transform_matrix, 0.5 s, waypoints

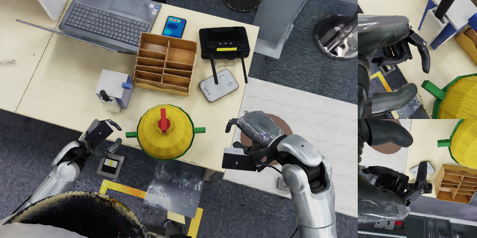R 362 -180 249, -13 36 -93, 69 70 17, 31, tips 67 128 80, 21 158 113, 8 114 53, -11 115 52, -33 111 53. L 317 159 103, 27 -82 -51, -95 -31 1, 25, tips 46 -113 92, 15 -139 115, -6 -101 57, -21 -103 55, -45 -99 55. Camera 157 -85 1002, 28 7 -96, 26 -97 0
right matrix: -0.713 0.689 -0.129 0.362 0.615 0.704 0.356 -0.180 0.336 0.174 -0.926 0.249; gripper: 0.031; thumb: 0.067 0.128 0.080; index: 0.021 0.158 0.113; middle: 0.008 0.114 0.053; ring: -0.011 0.115 0.052; little: -0.033 0.111 0.053
left matrix: 0.164 -0.949 0.268 0.317 -0.480 -0.314 -0.819 0.159 0.862 0.006 -0.507 0.103; gripper: 0.025; thumb: 0.046 -0.113 0.092; index: 0.015 -0.139 0.115; middle: -0.006 -0.101 0.057; ring: -0.021 -0.103 0.055; little: -0.045 -0.099 0.055

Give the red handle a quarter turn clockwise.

right matrix: -0.713 0.689 -0.130 0.361 0.616 0.704 0.355 -0.179 0.336 0.173 -0.926 0.249; gripper: 0.035
left matrix: 0.162 -0.946 0.282 0.328 -0.474 -0.325 -0.818 0.130 0.866 -0.001 -0.501 0.084; gripper: 0.029; thumb: 0.045 -0.113 0.092
